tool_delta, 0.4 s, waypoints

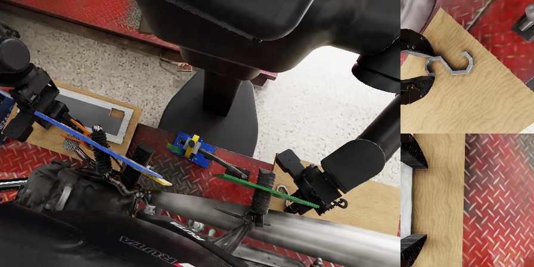R -456 816 145, -10 93 -34, -96 0 30, 105. L 301 796 -103, 10 94 -33, 89 7 46, 34. Camera 926, 0 99 17, 100 0 0

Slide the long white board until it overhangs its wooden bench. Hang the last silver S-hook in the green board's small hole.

R455503485500498501499 L500500500500500500466
